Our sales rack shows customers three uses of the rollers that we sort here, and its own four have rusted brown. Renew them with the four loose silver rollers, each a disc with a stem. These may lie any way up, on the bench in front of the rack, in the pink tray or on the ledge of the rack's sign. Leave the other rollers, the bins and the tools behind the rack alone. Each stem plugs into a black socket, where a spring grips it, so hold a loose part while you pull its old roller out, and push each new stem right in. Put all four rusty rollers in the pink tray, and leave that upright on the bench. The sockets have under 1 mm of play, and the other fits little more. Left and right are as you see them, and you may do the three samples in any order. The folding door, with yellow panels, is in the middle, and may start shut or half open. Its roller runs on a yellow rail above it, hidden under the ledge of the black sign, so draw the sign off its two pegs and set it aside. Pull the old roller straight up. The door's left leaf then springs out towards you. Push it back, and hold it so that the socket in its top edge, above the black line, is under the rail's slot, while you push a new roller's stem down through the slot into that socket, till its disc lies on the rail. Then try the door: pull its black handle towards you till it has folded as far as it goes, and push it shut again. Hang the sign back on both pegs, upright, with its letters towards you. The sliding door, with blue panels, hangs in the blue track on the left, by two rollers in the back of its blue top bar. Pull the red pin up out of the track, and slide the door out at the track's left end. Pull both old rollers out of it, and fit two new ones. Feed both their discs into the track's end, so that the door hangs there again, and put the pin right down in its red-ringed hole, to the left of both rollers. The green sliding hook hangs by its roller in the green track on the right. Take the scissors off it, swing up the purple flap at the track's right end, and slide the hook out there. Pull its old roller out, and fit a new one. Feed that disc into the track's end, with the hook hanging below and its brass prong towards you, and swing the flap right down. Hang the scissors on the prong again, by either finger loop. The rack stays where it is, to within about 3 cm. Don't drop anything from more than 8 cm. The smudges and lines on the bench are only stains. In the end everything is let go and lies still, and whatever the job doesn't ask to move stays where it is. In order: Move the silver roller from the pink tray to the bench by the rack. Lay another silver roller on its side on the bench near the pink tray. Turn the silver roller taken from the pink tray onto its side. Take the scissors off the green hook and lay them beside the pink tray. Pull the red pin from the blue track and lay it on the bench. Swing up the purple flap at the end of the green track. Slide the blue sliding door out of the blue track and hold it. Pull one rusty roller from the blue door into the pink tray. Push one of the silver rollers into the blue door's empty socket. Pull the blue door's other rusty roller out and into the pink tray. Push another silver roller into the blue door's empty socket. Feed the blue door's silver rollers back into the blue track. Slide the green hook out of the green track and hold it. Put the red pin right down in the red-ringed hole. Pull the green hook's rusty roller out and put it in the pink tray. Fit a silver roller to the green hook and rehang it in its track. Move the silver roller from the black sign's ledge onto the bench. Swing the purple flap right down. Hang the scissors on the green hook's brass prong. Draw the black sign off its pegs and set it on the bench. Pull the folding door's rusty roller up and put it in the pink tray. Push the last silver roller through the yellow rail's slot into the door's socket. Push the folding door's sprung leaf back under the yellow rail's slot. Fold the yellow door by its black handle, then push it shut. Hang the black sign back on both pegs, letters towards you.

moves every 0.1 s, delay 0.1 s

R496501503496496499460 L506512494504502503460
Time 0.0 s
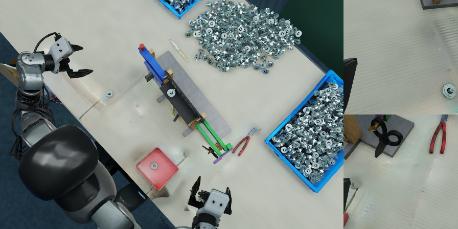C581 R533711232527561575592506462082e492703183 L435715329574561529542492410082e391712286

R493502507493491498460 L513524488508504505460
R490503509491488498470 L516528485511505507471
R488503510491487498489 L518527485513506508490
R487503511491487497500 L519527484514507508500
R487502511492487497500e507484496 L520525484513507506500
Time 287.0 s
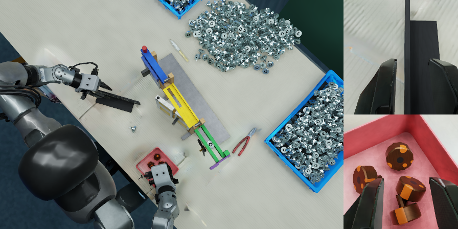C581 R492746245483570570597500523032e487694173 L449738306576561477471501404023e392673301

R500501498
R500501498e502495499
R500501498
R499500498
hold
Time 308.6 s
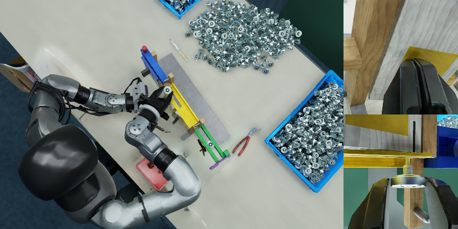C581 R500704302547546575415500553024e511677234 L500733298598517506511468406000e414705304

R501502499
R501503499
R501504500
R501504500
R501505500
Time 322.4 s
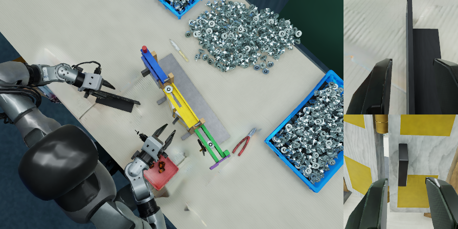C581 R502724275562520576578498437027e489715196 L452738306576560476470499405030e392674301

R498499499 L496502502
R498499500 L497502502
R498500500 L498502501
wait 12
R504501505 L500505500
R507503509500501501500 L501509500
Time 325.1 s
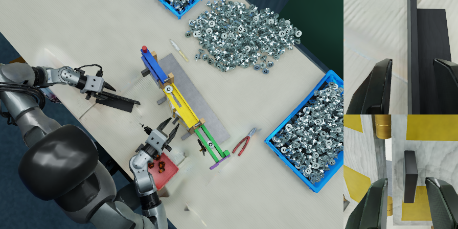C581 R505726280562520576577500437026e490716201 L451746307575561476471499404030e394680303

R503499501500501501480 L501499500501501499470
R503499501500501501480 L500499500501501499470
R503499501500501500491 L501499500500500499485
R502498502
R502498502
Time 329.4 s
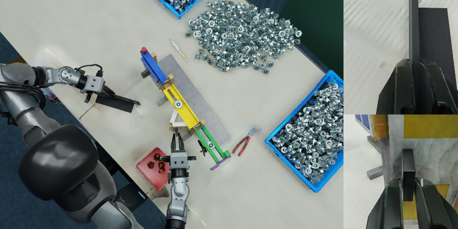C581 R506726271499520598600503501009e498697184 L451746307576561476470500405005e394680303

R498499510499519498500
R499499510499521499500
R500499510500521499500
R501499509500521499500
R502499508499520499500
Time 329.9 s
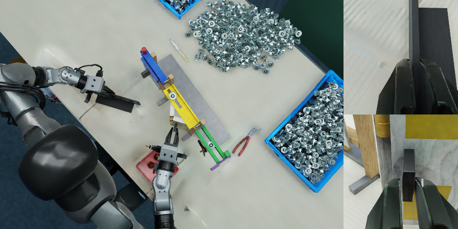C581 R505726275530520593595502469009e495704187 L451746307576561476470500405005e394680303

R502499505499513498500
R502499504499512498500e491516511
R503499505500513498500
R503499505500512499500
R503499505499512499500
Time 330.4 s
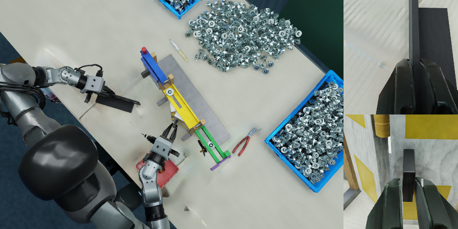C581 R505726278548520586587502451009e491712192 L451746307576561476470500405005e394680303

R504499505499514499500
R503499504499511498500
R503499502500506498500
R502499501
R502499501
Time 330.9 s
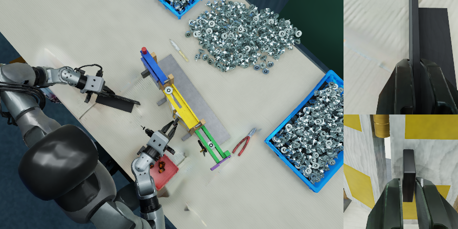C581 R505726279560521577579501439009e488716198 L451746307576561476470500405005e394680303

R502499501
R502499501
R502499501
R502499501
R502499501
R502499501500500499518 L500489500
R502499501500500499518 L500478500
R502499501500500499511 L510470496500506499496
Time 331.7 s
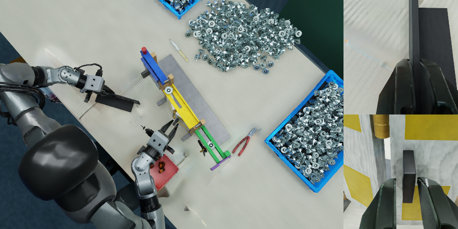C581 R506726279560521577579501439019e488716198 L450744307576561477470500404005e394679303

L522469492499511498496
L526471491499512498496
L524472492499512500496
L524471492499512500496
L524471492499512500496
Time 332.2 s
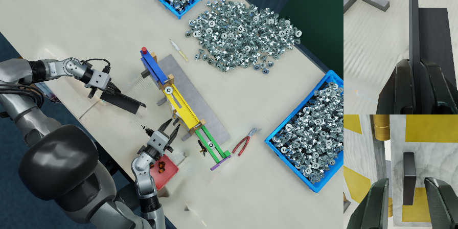C581 R506726280560520578579501439025e488716197 L461729304572559463454501411005e395675303

R495498491 L525471490499512501496
R488495483 L526471489500512501496
R483493479 L525472490500512501496
R494491476500499504535 L524473490500511502496
R508491472499498507535 L525472491500510502496
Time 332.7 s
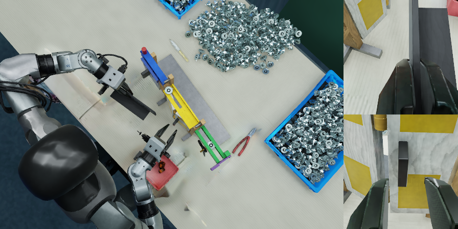C581 R503725273560521577579499439038e488712191 L473717298562559449437499422005e402676307

R515490472500498510521 L524473492501509502496
R518489473501498509505 L525474492501509502496
R522488473501497506500 L527475492502508502496
R525487473501497504500 L527476493502508502496e537503507
R524485472502497502500 L528478493502507501496e538502504
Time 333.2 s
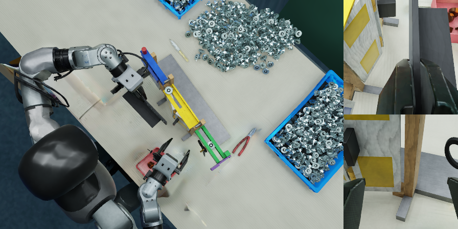C581 R510723260554530578582503442060e490699179 L483707293552560439426497433005e414677311

R523484471502498501500 L531477495502506499496
R522483473502498499500 L530477496503505498496
R517484484503499498500 L520485499502503499496
R513485486503499497500 L517490500502501499496
R508488485502499497500 L517491498502502499496
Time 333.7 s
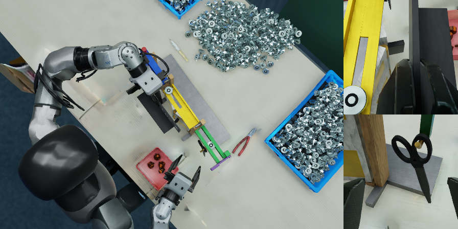C581 R518718247550532581584504446060e489678171 L495700288545561435419496441005e430677311

R506491483 L518490496502502498496
R506490487501499497500 L514491499502501498496
R505492489501499497500 L512492500502501497496
R505493491500499497500 L510492499502502497496
R504494492 L509492499502501497496
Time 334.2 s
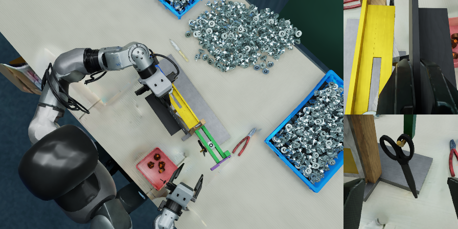C581 R519716241549531582585502448060e486672170 L501698286543561434417497444005e436676309

R503496492 L508492499502501498496
R504497493 L508492499502501498496
R504498492500500498500 L508492499502501498496
R503499492 L507492499502501497496
R503500493 L505493500502501497496
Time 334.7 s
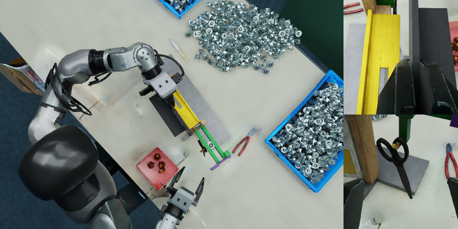C581 R519714239548530582586501449060e485670169 L504697286542561433417498445005e439675308

R502500496 L503494500
R502501496 L503494500
R502501496 L502494500
R502501497 L502494500
R502501497 L502494500
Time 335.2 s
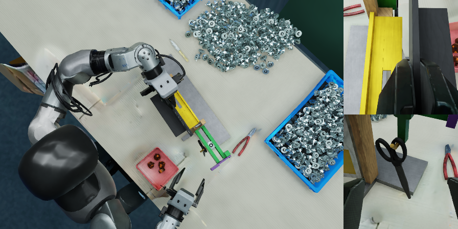C581 R519714239548529583586501449060e484670169 L504697286543561433416498445005e439675308

R502502497 L502494500
R502502497 L502494500
R502502497 L502494500
R502502496 L502494500
R502502496 L502495500
R502502497 L501496500
R502502497 L501497500
R502502496 L500497500
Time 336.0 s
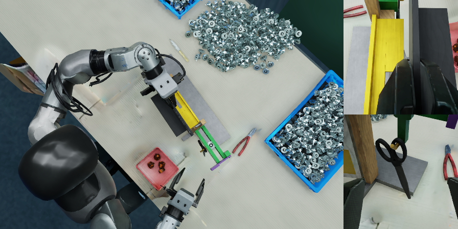C581 R519714239548529583586501449060e484670169 L504696286543561434416500445005e440675308

R502503496 L500498500
R502502497 L500498500
R502502496 L501498500
R502502496 L501498500
R502502497
R502502497
R502502496
R502502496
R502502497
R502502497
R502502496
R502502496 L501501502499499501496
R502502497 L503502504
R502502497 L504503505499498502496
R502502496 L503502504
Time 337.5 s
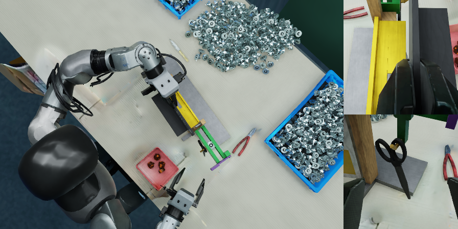C581 R519714239548529583586501449060e484670169 L506696286544561434417499444005e440675308

R502503496 L501502503
R502502497 L500502501
R502502497 L500502501
R502502496
R502502496
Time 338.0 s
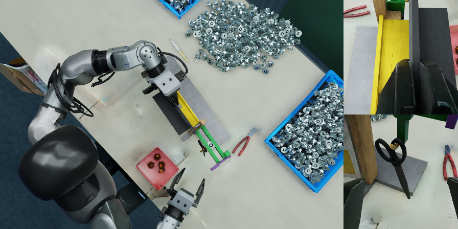C581 R519714239548529583586501449060e484670169 L506696287544561434417498444005e441675307

R502502497
R502502497
R502502497
R502503496
R502503496
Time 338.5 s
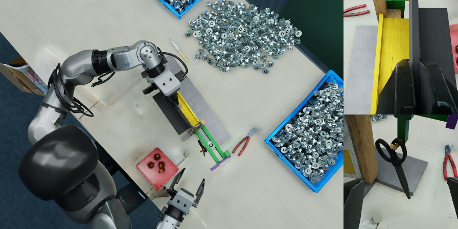C581 R519714239548529583586500449060e484670169 L506696287544561434417498444005e442675307

R502502496
R502502496
R502502497
R502502497
R502502497
R501502497
R502502496
R502502497
R502502497
R502502497
R502502496
R502502496
R502502497
R502502497
R502502497
R501503496
R501503496
R501503497 L502500501
R502502497 L504500502
R502502497 L505500504
R502502497 L505500505
R502502497 L505501505
R502502497 L505501505
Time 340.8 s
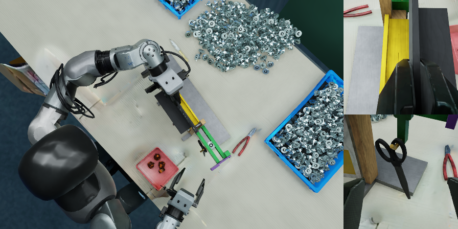C581 R519714239548529583586500450060e484670169 L508696288543561434417498444005e443675306

R502502497 L505501505
R502502497 L505501505
R502502497 L505501504
R502502497 L506501505
R502502497 L506501505
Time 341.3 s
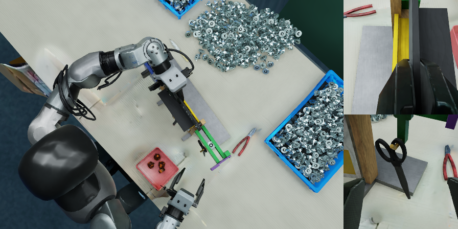C581 R519714239548529583586500450060e484670169 L510697290543561434417498444005e446675304

R502502497 L504501504
R502502497 L502500502
R501502497
R501502497
R501502497
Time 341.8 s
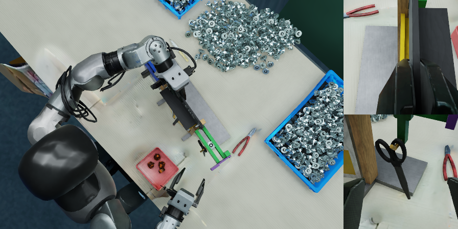C581 R519714239548529583586500450060e484670169 L511697290543561434417498444005e448674303

R502502497
R502502497
R502502497
R502502497
R502502497
R501502497
R501502497
R501502497
R502502497
R502502497
R502502497
R501502497
R501502498
R501501498
R501502498
R501501498
R501501498
R501501498
hold
R501501498
R501501499
L500500500500500500520
L500500500500500500520
L499500500500500500513
hold
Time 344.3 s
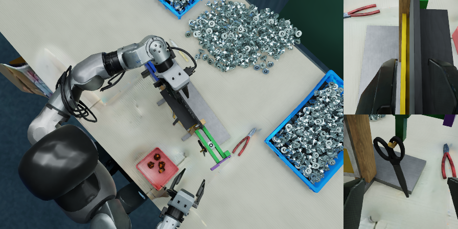C581 R519714238549530582586500449060e484670168 L512697291544561434417499444023e448674303

hold
hold
hold
L498486502
L497471504
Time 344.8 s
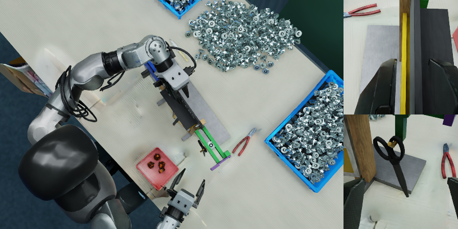C581 R519714238549530582586500449060e484670168 L511696291544562434417499444023e447674304

L485474511499500500537
L472487516499500501537
L467494516499501501522
L479496504
L483497502
